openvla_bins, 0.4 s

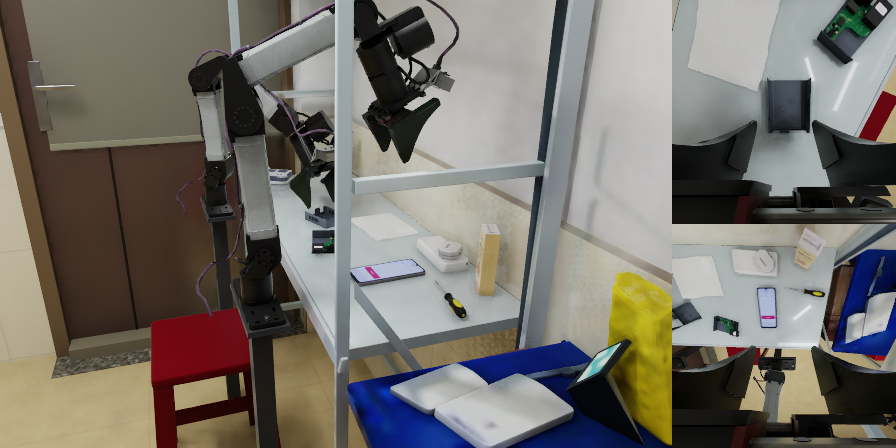R 113 -142 996, 43 77 47, 33 35 -88, 87. L -39 -68 1486, 44 87 -23, -76 22 -61, 87. Camera 530, 0 -93 -36

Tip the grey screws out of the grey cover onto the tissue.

128 128 128 128 128 128 255 124 150 133 128 129 129 255
